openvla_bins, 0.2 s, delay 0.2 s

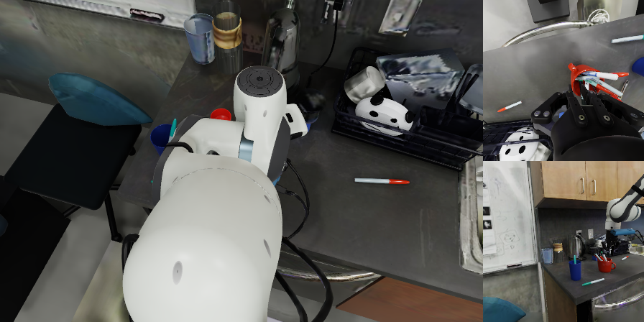R 45 14 825, 4 39 92, -87 -44 23, 28. Camera 836, -2 -50 -86

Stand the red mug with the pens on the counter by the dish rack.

128 131 135 128 128 128 80
